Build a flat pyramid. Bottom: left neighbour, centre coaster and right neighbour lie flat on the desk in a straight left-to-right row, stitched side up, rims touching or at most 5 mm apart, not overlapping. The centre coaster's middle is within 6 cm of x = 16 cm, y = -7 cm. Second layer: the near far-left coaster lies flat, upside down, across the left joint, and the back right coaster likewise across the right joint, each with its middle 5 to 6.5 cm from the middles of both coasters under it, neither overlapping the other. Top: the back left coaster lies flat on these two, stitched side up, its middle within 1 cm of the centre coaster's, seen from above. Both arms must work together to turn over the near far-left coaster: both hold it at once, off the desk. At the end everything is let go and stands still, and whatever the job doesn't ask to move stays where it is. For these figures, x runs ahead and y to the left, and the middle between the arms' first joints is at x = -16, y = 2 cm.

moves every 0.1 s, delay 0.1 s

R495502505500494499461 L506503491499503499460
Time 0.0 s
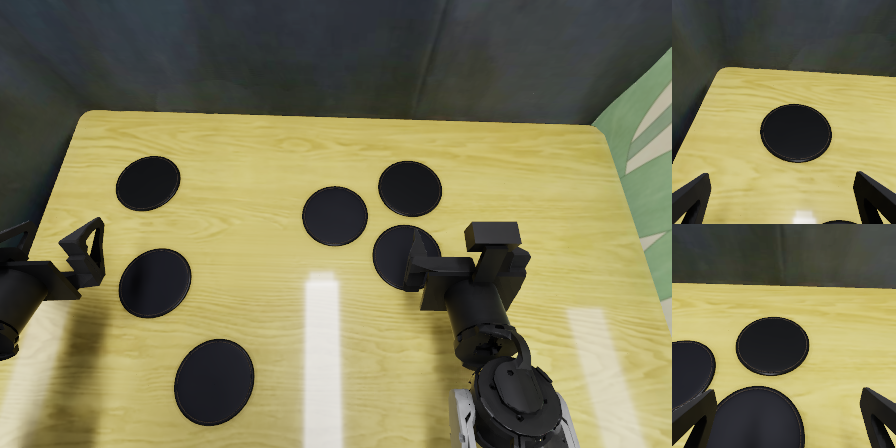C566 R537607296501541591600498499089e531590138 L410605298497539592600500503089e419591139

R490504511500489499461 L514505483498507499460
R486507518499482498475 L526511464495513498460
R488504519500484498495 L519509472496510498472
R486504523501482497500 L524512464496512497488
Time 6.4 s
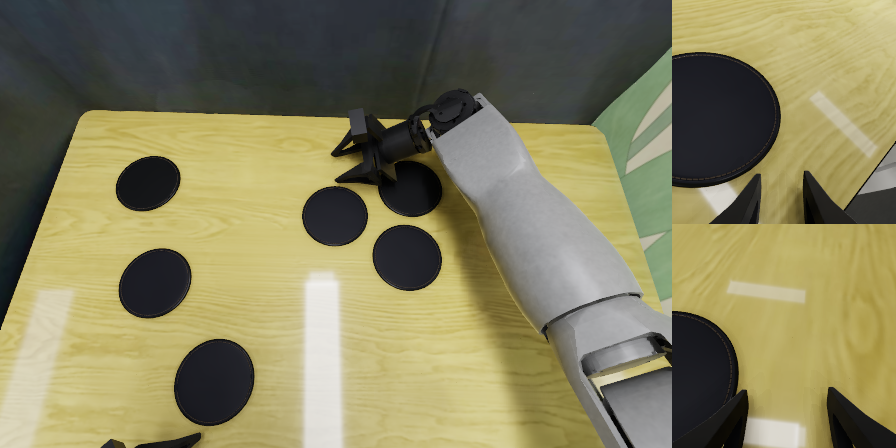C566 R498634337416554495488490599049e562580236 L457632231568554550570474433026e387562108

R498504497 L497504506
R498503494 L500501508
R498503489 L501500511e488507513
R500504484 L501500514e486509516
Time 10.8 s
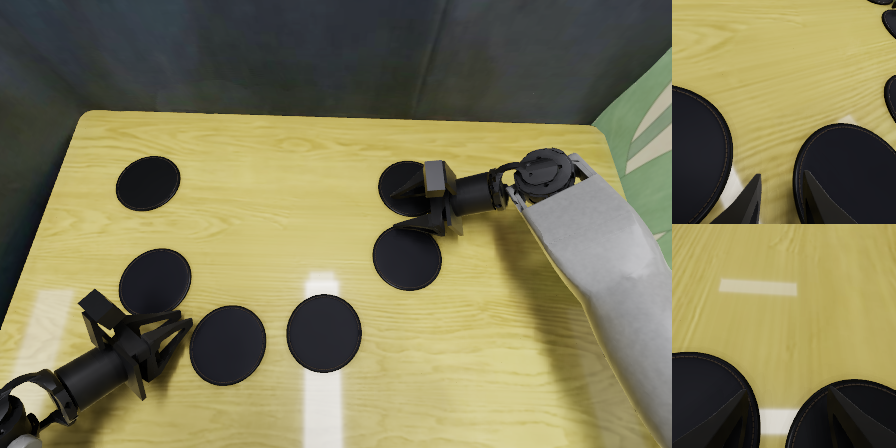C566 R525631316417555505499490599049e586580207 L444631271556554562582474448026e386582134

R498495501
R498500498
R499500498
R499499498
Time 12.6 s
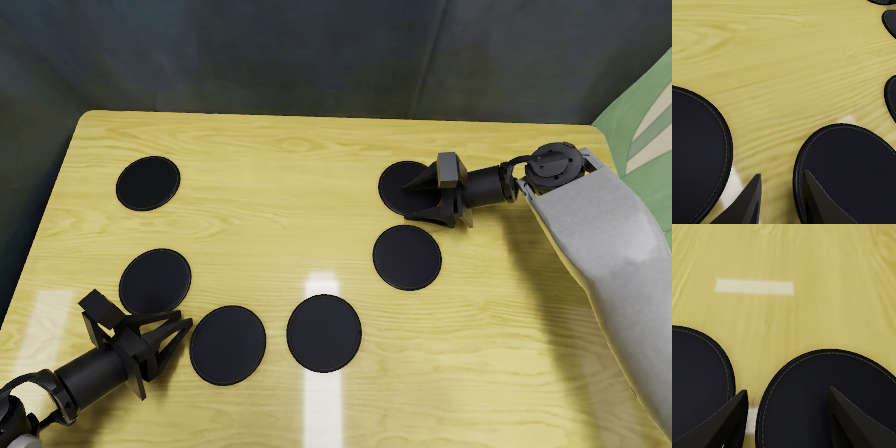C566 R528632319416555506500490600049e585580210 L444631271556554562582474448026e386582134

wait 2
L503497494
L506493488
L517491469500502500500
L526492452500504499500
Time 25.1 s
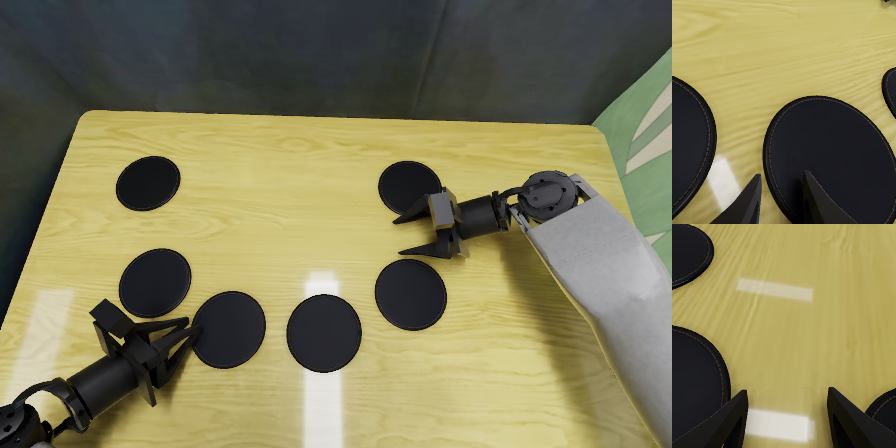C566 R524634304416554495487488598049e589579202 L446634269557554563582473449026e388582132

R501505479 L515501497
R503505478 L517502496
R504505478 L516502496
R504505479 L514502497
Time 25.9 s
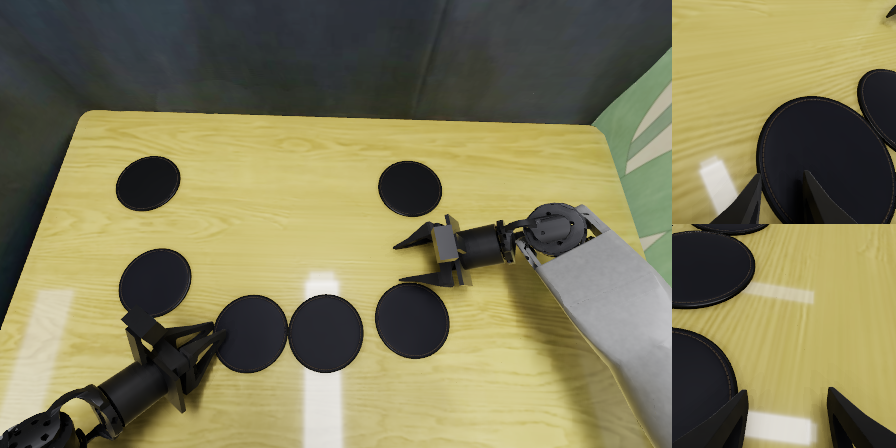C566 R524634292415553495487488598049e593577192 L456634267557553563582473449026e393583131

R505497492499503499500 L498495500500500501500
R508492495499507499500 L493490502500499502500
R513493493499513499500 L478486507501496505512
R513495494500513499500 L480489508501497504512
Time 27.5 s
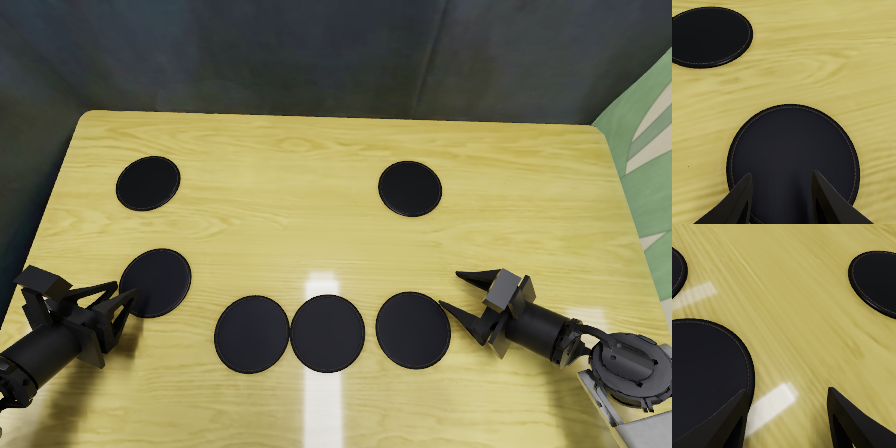C566 R543630282437555555559488580049e594569149 L421626282528558576595496468037e390583133

R519502485499526501500 L452507519502491509500
R509507483498518502500 L465511515502494506500
R502506491499508502500 L485513507501498503500
R503501501501504501500 L494513502
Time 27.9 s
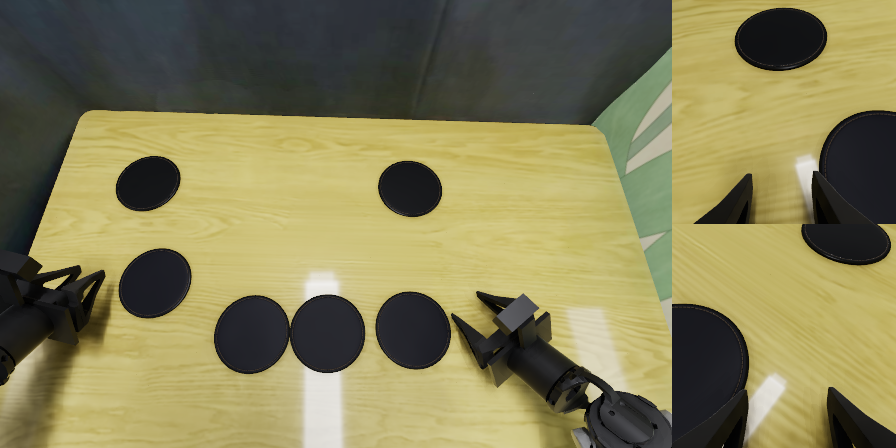C566 R548633276455555570580490559049e585570135 L406629288515558580597506478037e389584137

R504497504 L498507500
R503496504 L499502500
R503497504
R502498503
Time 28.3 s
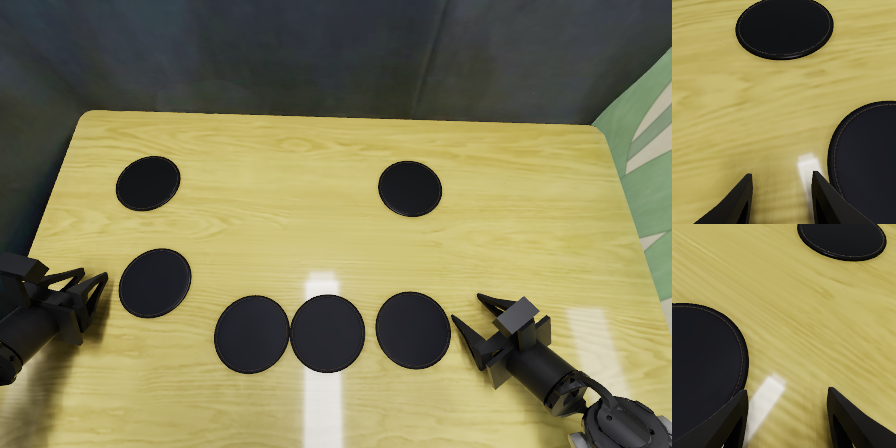C566 R548633276456555571581490558049e583570134 L405632288514558580597507478037e389585137

R502497503
R502497503
R502499502
hold
hold
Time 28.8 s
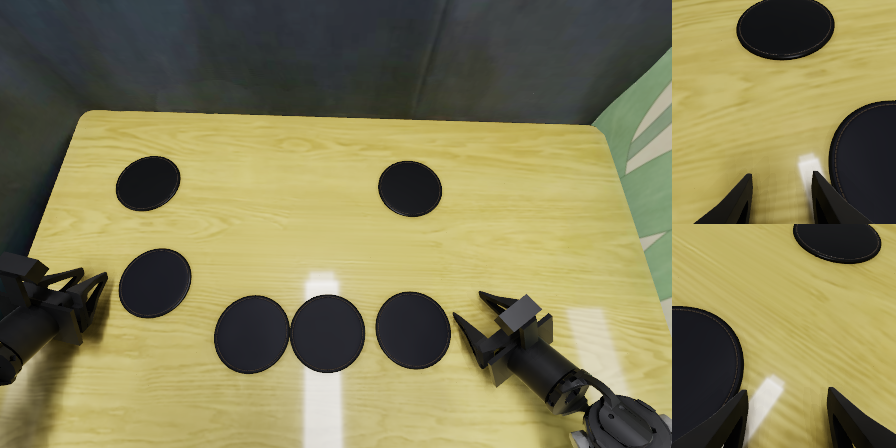C566 R549632277456554572581490557049e583570134 L405632288514558580597507478037e389585137

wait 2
R500502500
R500503500
R500506499
R500509499
R500509498
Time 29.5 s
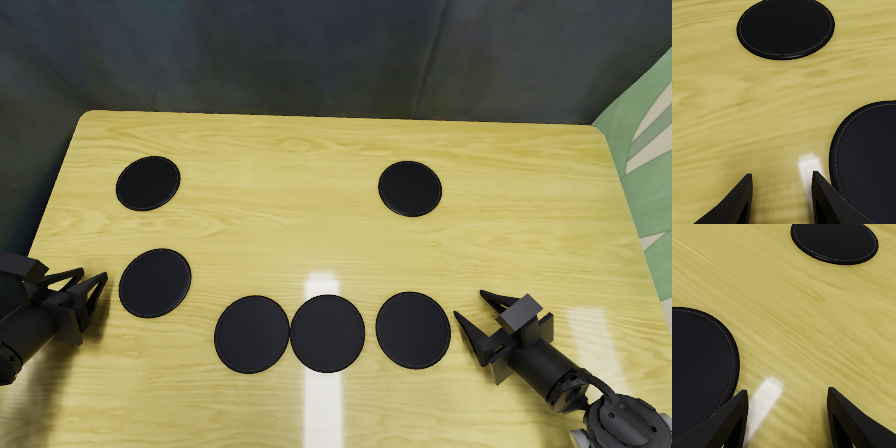C566 R550633277457554572581489557049e583571134 L405632288514558580597507478037e389585137

R497508498
R495506498
R493505497
R490505495
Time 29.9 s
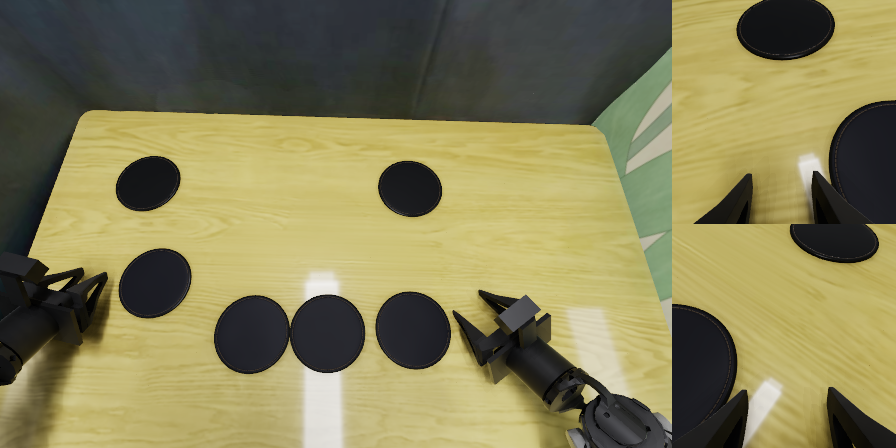C566 R549634277456553573581489557049e583571135 L405632288514558580597507478037e389585137

R487505494
R485505493
R486505493
R487505493
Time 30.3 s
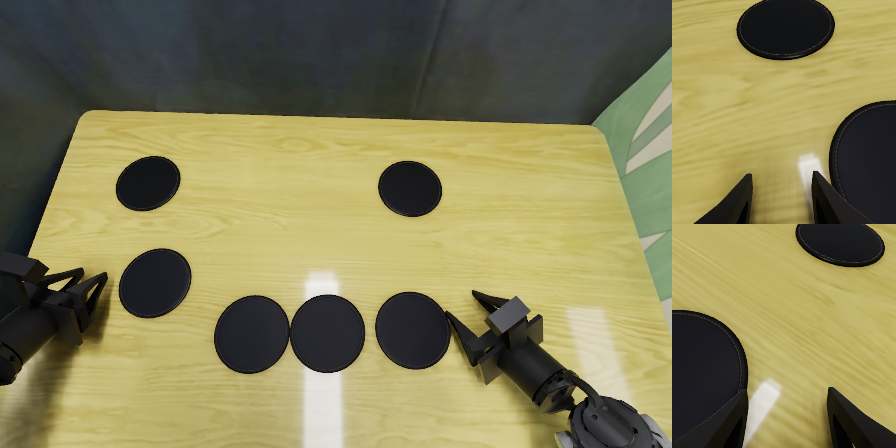C566 R546634277457553573582488556049e581572134 L405632288514558580597507478037e389585137

R487504494
R488504494
R489504494
R493502495
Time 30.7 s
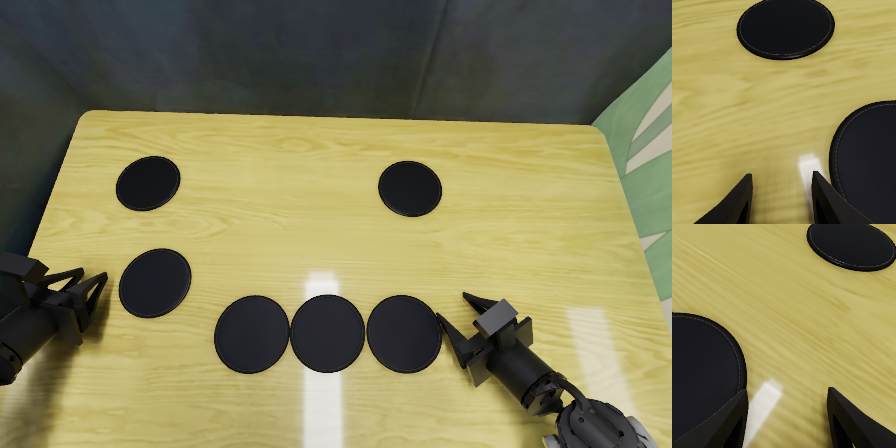C566 R543634276457553573582488556049e580572134 L405632288514558580597507478037e389585137

R496500496
R503495497
R508491498
R510490499
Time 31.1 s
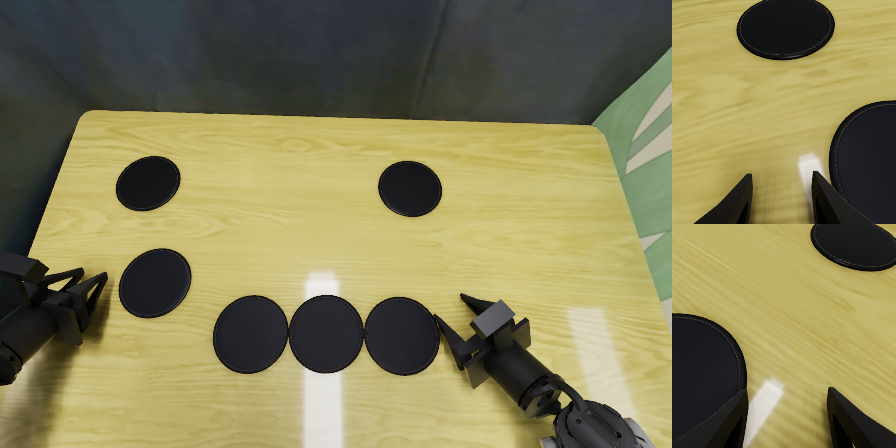C566 R543633276457553573582489556049e580572133 L405632288514558580597507478037e389585137

R510492501
R505497499
R500500497
R499502497
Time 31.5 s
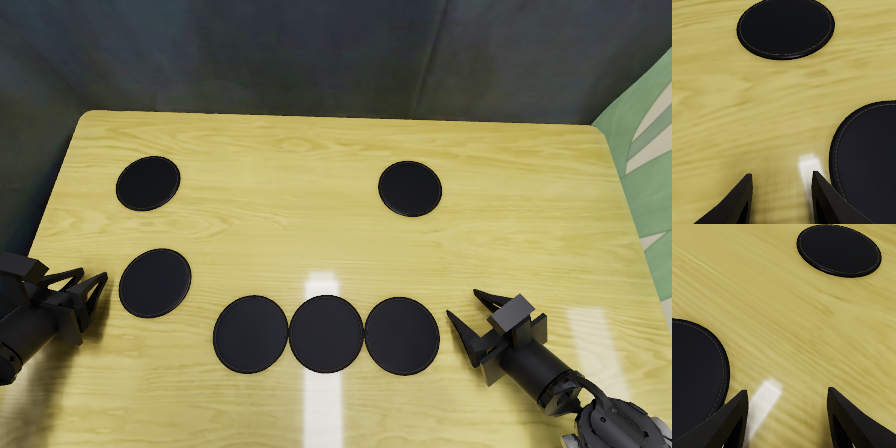C566 R546630277457553573582489556049e582571133 L405632288514558580597507478037e389585137

R499502497
R499501497
R499501498
R499501498e496502499
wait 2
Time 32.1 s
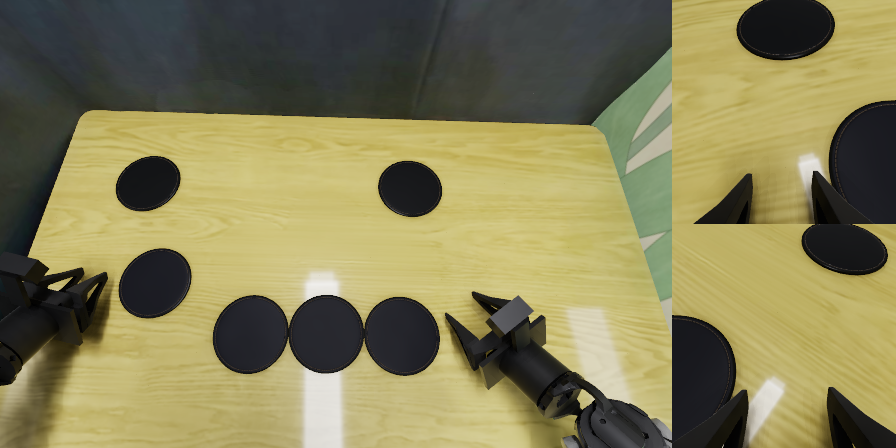C566 R545630276456554572581490557049e582571133 L405632288514558580597507478037e389585137

hold
hold
R494499500501495497483 L500500500500498500500
R488497501502491495483 L499500499
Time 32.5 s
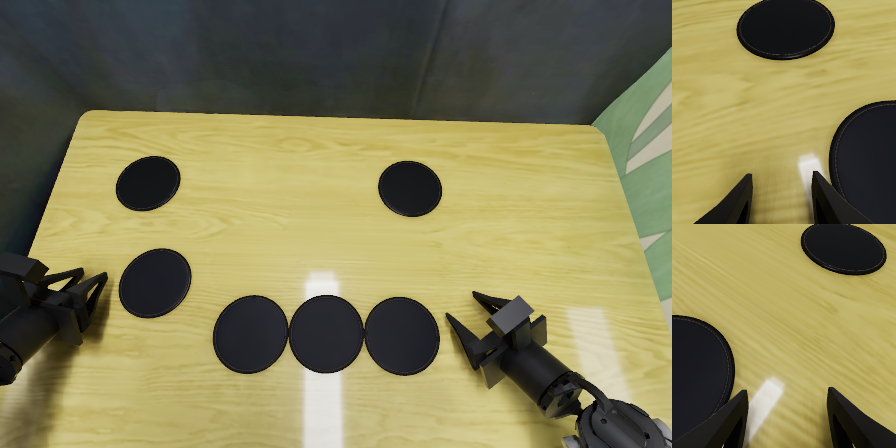C566 R546630276457554572581489557045e582571133 L405632288513558580597508478037e389585137

R472495503505481491491 L500501498499497500500
R460493505508473487500 L500501498499497500500
R452491508509469485500
R453491511509470485500
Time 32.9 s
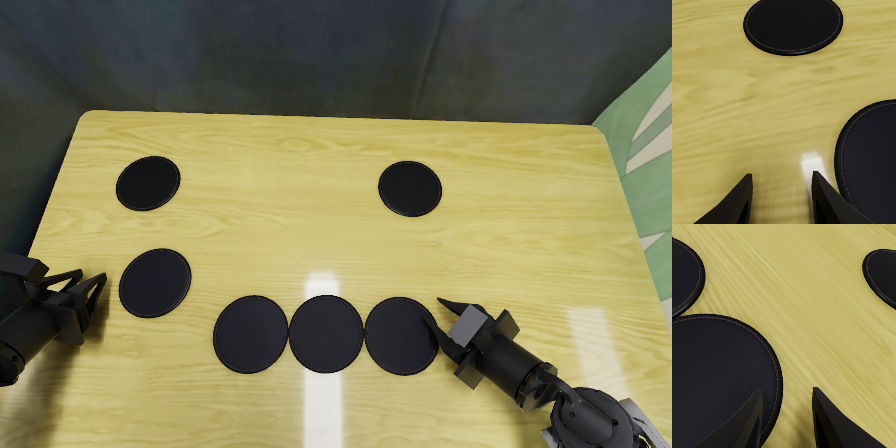C566 R533631275445557561560475576031e589569140 L404632288511559580598508481037e391585137

R470492510507481490500
R473493510507483491500
R479497505505485492500
R470498503504482492500
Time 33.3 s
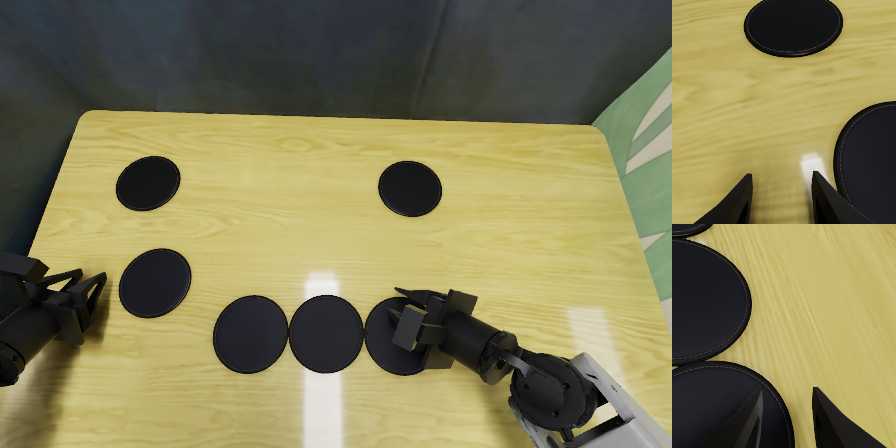C566 R518629276438561549530461587031e596570153 L404632288510559580598508481037e391585137

R479495509505486493500
R473494510506483492500
R476495508506485492500
R471496507506483491500
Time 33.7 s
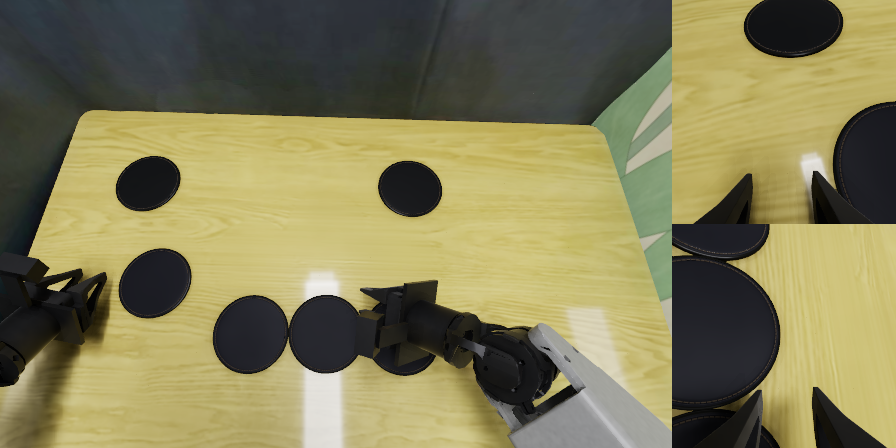C566 R507629277435565538506454589031e597572164 L404632288510559580598508482037e391585137

R475496508505484492500
R471494508506483492500
R475495509506485493500
R470495509506483492500
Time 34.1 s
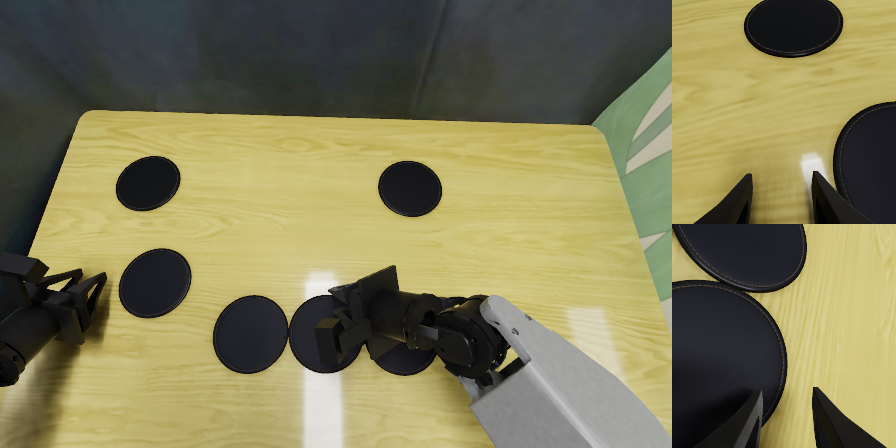C566 R497629277435571527480450584031e596575176 L404632288510559580598508482037e391585137

R472496507505484493500
R468495508505483492500
R473494509505485493500
R468494510506483492500
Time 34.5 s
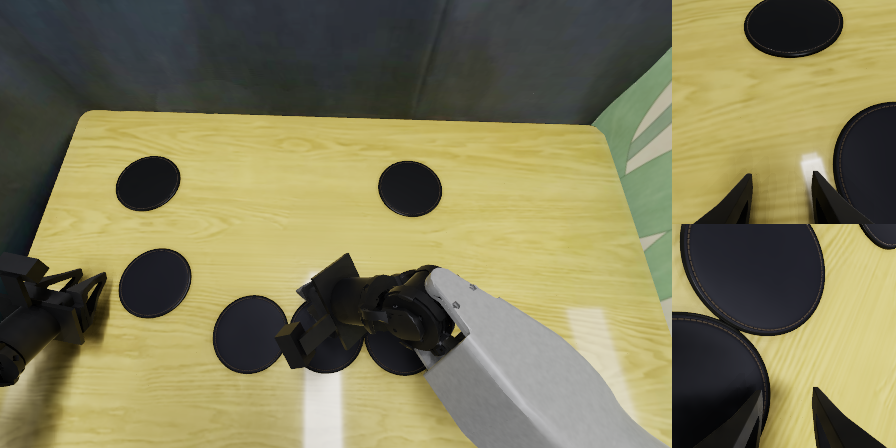C566 R486629278439577516455449574031e591579187 L404632288510559580598508482037e391585137

R473495508506485493500
R466496507506482492500
R473495508505485493500
R466495509505482492500
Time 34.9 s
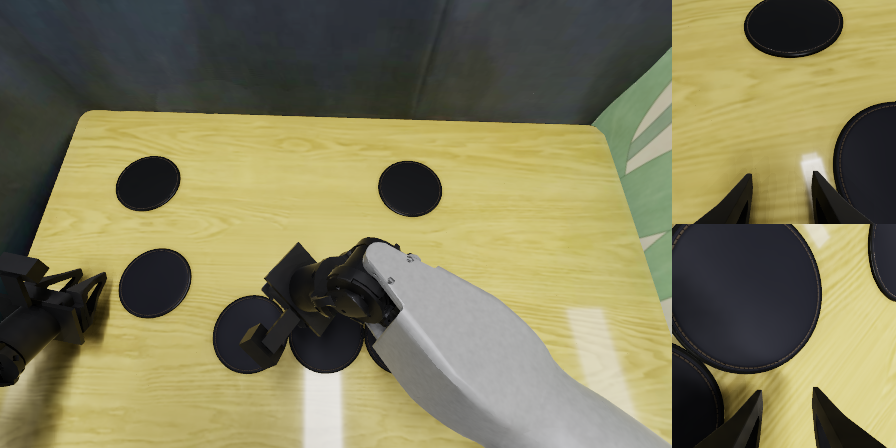C566 R477629279444583509437451560031e585583198 L404632288510559580598508482037e391585137

R472495509505485494500
R466495509506482492500
R474495508505486493500
R465495506506481491500
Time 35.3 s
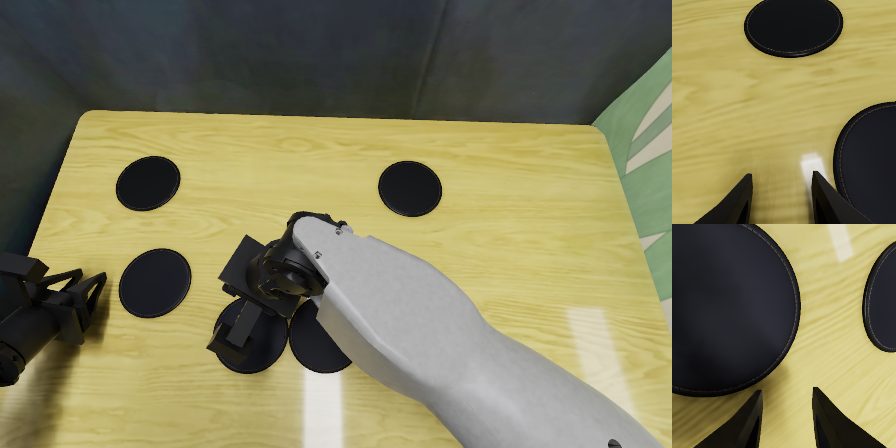C566 R464629280454589501418457537031e574585212 L404632288510559580598508482037e391585137

R473495508505486494500
R463496508506481491500
R454496509508475488500
R456503508508475488500
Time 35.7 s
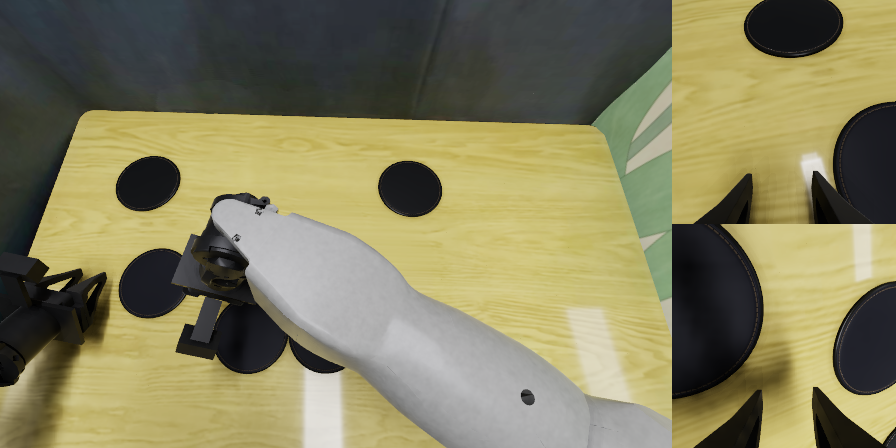C566 R453629281467594497406467513031e563586224 L404632288510559580598508482037e391585137

R458501510506481493500
R479506507504491496500
R496511506502498498500
R504509501
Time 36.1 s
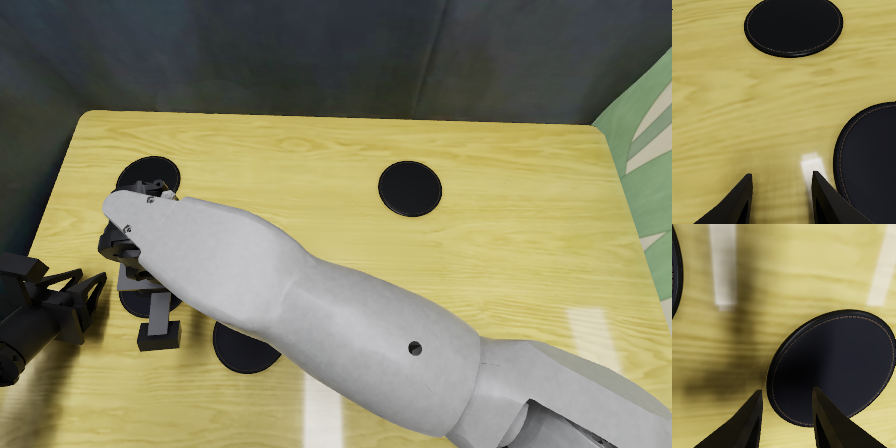C566 R439630283475597498404475489031e549585235 L404632288510559580598508482037e391585137

R504506500e503498503
R502502500e503497504
R502501500
R501499502
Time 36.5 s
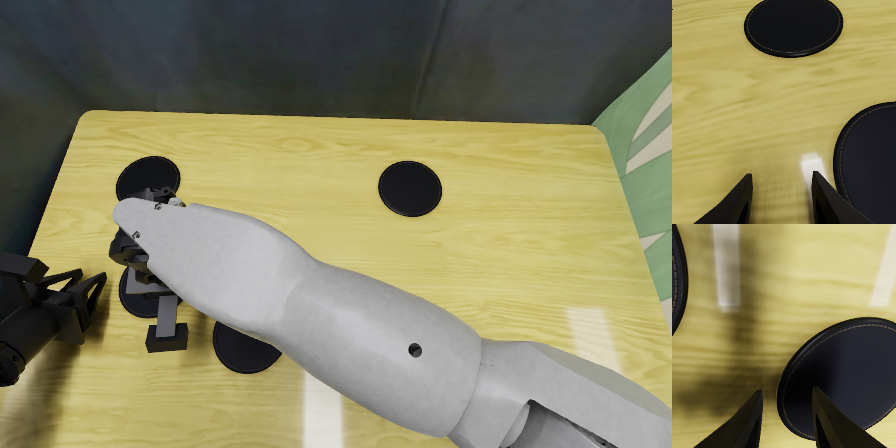C566 R440633283476597497403476489031e549585235 L404632288510559580598508482037e391585137

R501500502
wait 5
R499502500 L501502500
R498503499 L502503500
R496506499 L503506499
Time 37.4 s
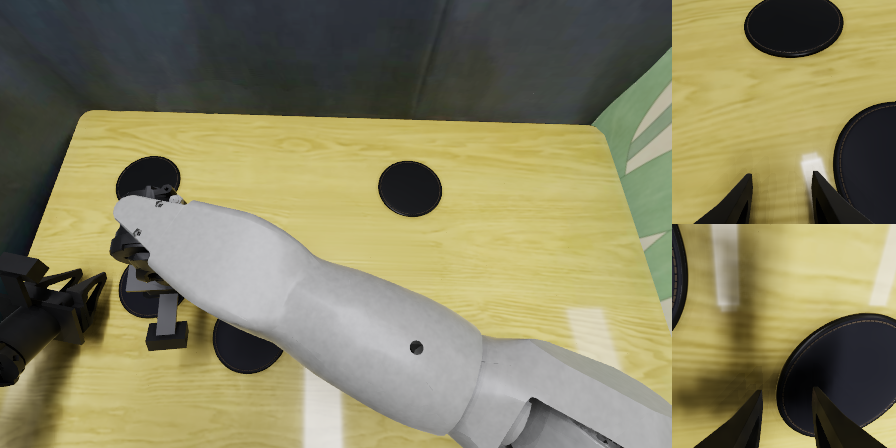C566 R440633283476597497404476489031e549585235 L404632288510559580598508482037e391585137

R495509498 L505509499
R496510498 L506510499
R496508497 L507509499
R496506498 L510505500
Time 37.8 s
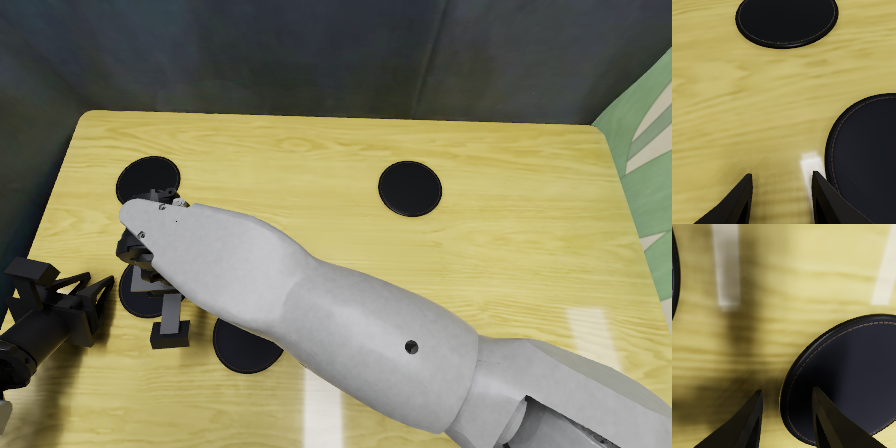C566 R440635284476597498403476490031e549585235 L406635287510559580598508482037e392585136

R497505498 L512502501
R497505497 L514502500
R498505497 L514502500
R498504497 L511502499
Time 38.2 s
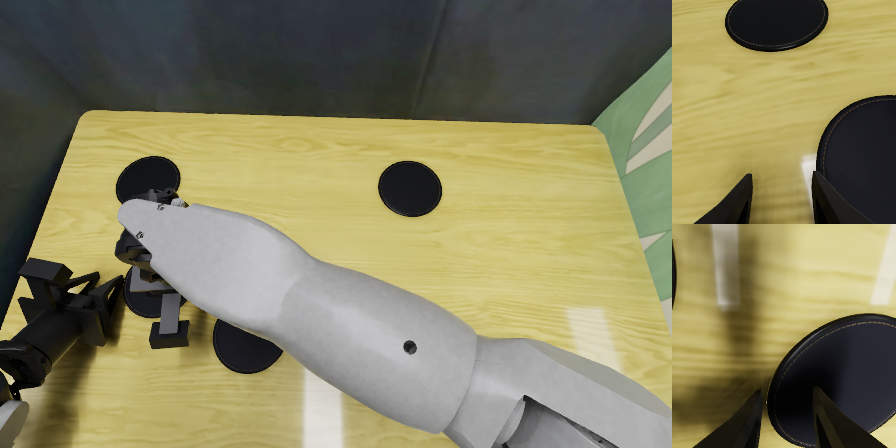C566 R440635284476597498403476490031e549585235 L410635288509558581598509483037e394586137

R498503497 L510502499
R498499497 L509502499
R497496497 L509502499
R497490497500499501500 L509502499
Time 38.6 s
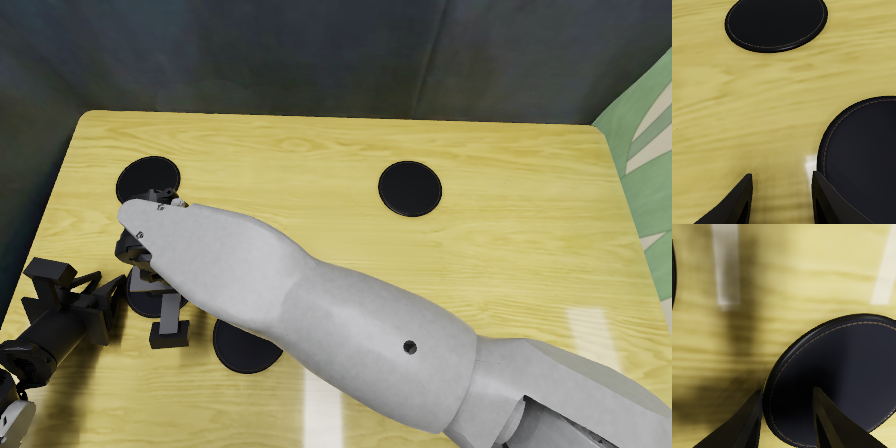C566 R440635284476597498403476490031e549585235 L410635288507558581598511484037e396586137

R496486498499499502500 L508502499
R492480496499500504500 L506502498
R489477497499500505500 L505502499
R486475497500499506500 L504502499
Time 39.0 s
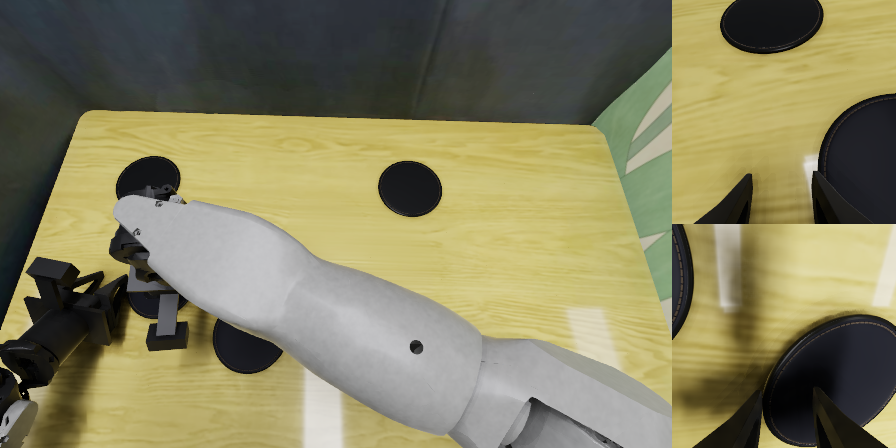C566 R441632283477597497403477490031e549585235 L411635288508558581598510483037e396587137

R483475496499499506500 L504502499
R480475495499499506500 L504502499
R477475495499499506500 L504501499500501498500
R473476494499499507500 L503501499499501495500
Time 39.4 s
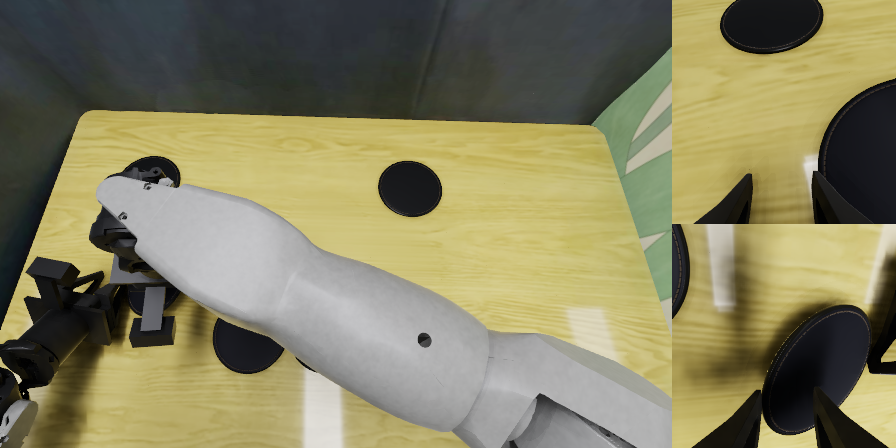C566 R439624284474596497404474490032e549584237 L411635288508558581598510483037e396587137

R471477493499499508500 L503501498498501492500
R469479491498499508500e487496510 L503500499498501490500
R467482489498498508500e486496510 L502499499498500489500
R466485488498498507500 L502499499498500490500
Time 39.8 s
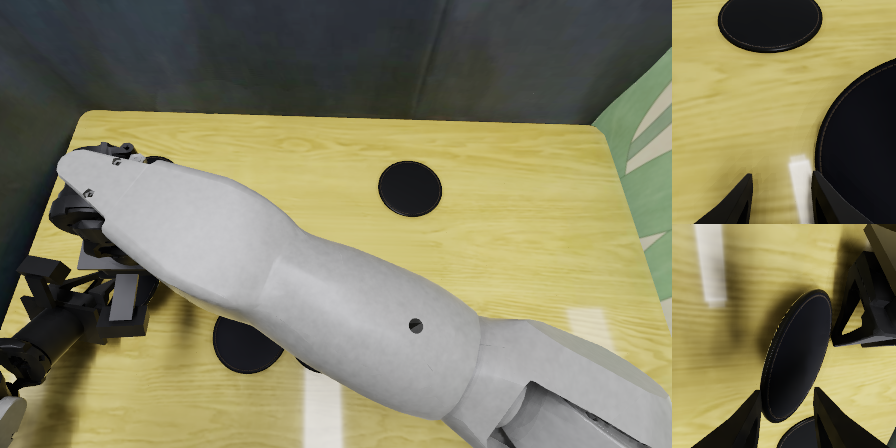C566 R434617286470595499405470491032e546583239 L411635288513558580598502483037e396587137

R466488487498498507500 L502500499498500492500
R471494486497498506500 L500500499499500494500
R476498487497498505500 L499499499499500497500
R486504488497499502500 L497497492501500500500
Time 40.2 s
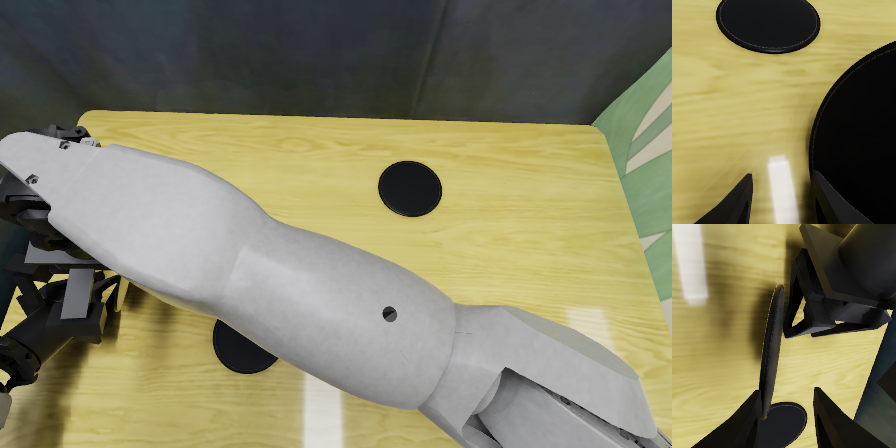C566 R423609285462593499408462489032e541582242 L411634288520558579598490483037e397587137

R492507490497499501500 L495494485504500503500
R497509491e500499501 L495492471508498506500
R499510492e502499502 L494492460510497509500
R500510493 L499494458510495511500
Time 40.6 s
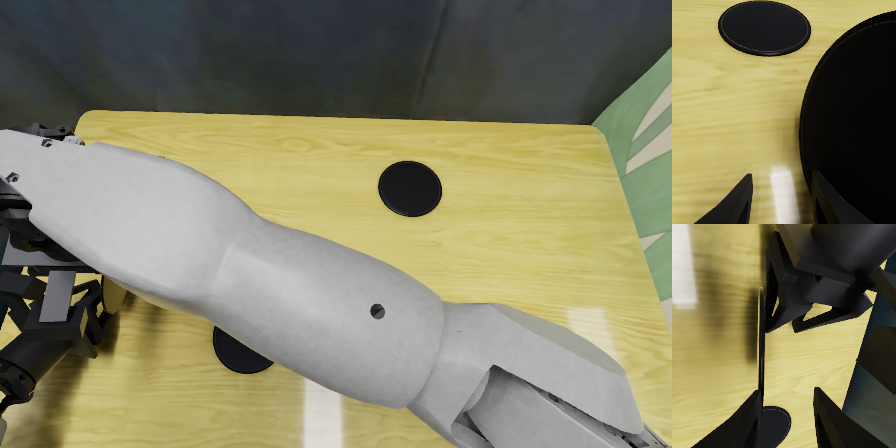C566 R419607284459591497410459489032e539582243 L411631282519551584598494482037e398583130

R503511495 L502494462510494512500
R502510495 L509493476510492513500
R502510495 L512494487509491513500
R502510496 L508494498507492510500
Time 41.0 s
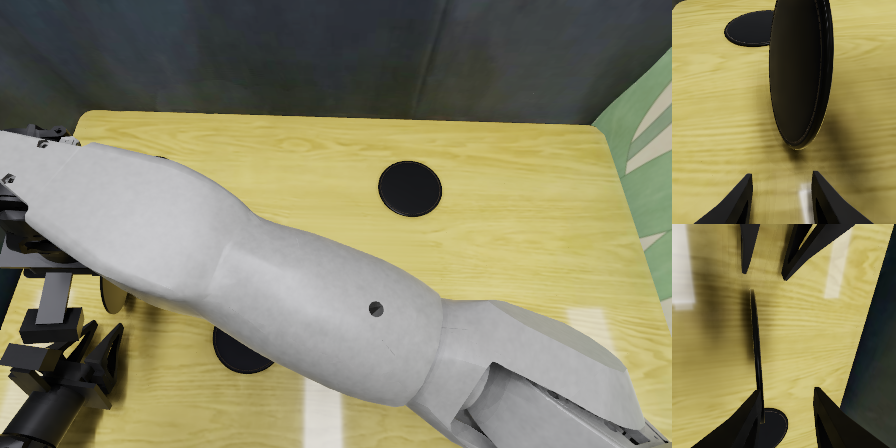C566 R419607283458591497410458489032e539581244 L417631268507542590599510488037e404575116

R503510496 L502495501505493507500
R502510495 L493496502503495505500
R502510495 L490497502502497504500
R503510496 L488496503501498503500
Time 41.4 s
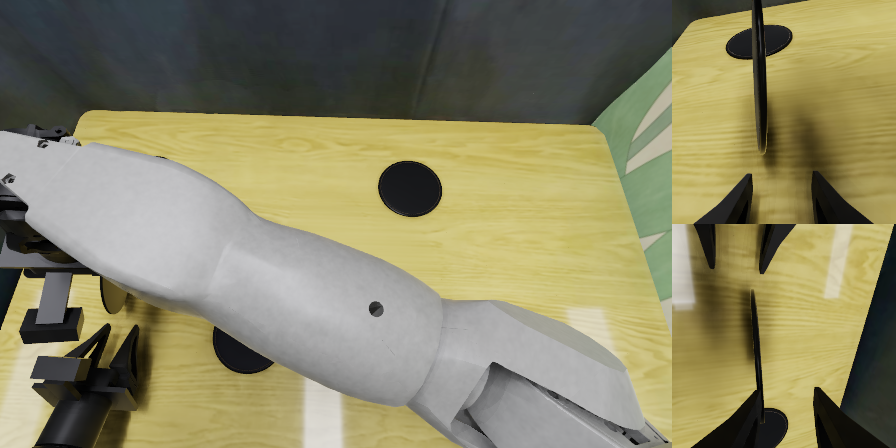C566 R419607283458591497410458489032e539581244 L422629268500538593598516494037e410574115

R503510495 L489496503501498503500
R502510495 L488496502502498503500
R502510495 L488496502502498503500
R502510495 L492497502
R503510495 L496498501
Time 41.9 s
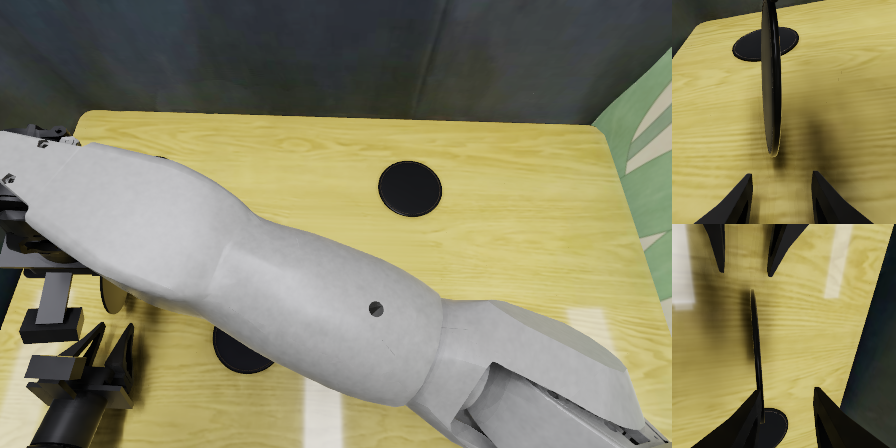C566 R419607283458591497410458489032e539581244 L420629268498537593598518495037e410575115

R503510495 L498499500
R503510496
R503510496
R502510496
R503510496
R503510495 L500500505
R503510495 L500500509
R502510496 L500499518
R503510495 L500500524
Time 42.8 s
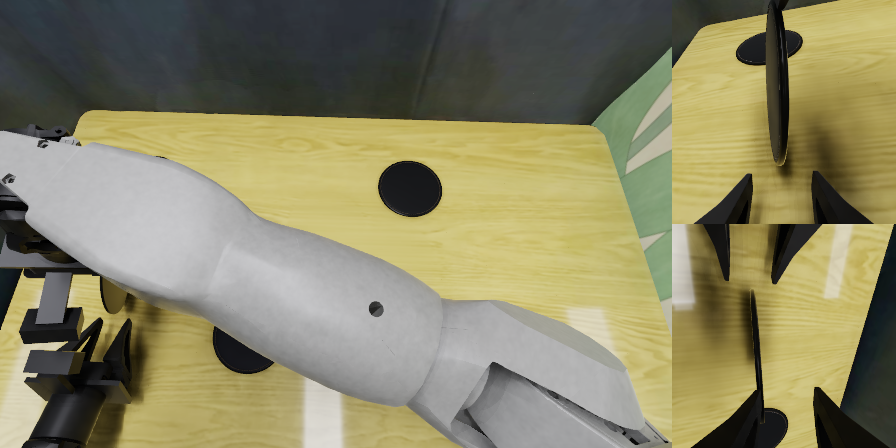C566 R419607283458591497410458489032e539581244 L420628270497536593598519496037e410576117

R503510495 L500499522500500500463
R503510495 L501499517500500500463
R503509496 L501500508500500499478
R504510495499500497500 L504503502
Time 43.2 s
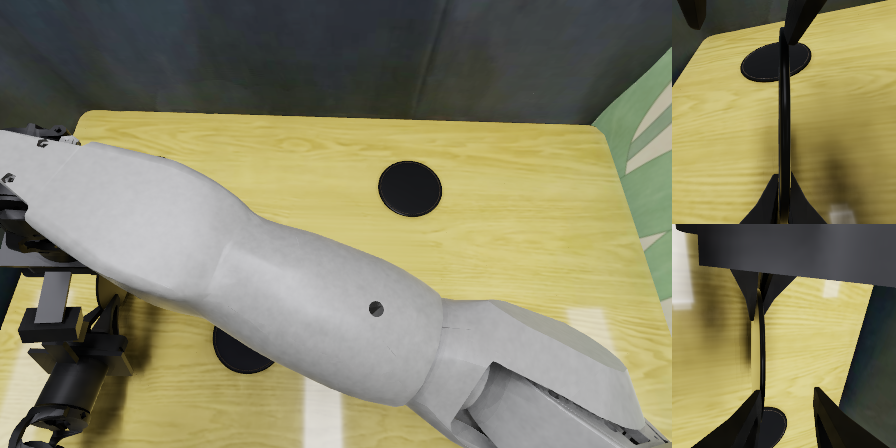C566 R419607284458591497410458489032e539581244 L418627278495535594598521497005e410580122

R512504495499500497500 L504504500
R518497495499500497500 L504504500
R528486495499499501500 L504499500
R528469502502500507500e537491502 L503494499
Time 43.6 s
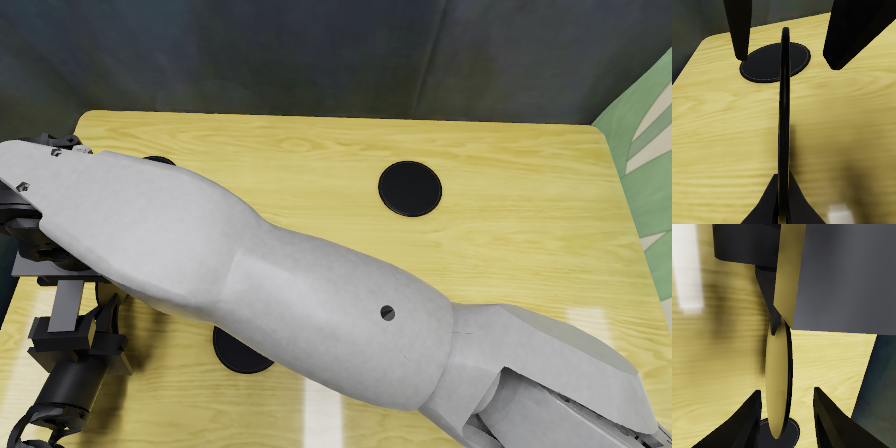C566 R424609281461592495408461490032e543581242 L418627278496535594598520496004e410580122

R527463503504500517500e548494491 L503480497499502492497e491494494
R524465505506500525500 L503468495501504485497e488491490
R525472501507500530500 L502456492503507477497
R524481492506499532500 L499455489502508472497
